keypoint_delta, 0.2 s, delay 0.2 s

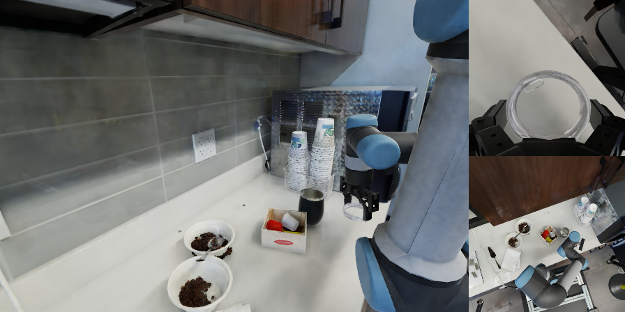R 374 408 629, 10 99 3, 20 1 -98, 79. Camera 498, -1 32 95, 100 4 0

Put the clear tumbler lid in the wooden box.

R372480459479497471530496588
